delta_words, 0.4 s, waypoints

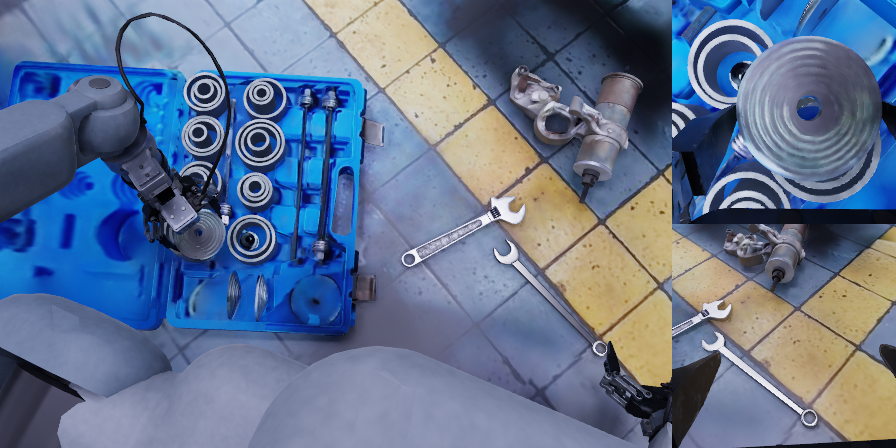R 448 967 37, 12 59 80, 99 -2 -13, 101. L -228 1069 226, 26 91 -33, -78 0 -63, 86. Camera 1203, 0 98 22, 100 0 0

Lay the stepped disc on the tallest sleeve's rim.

L left 20 down 9 away 10 tipaway 0 close 41
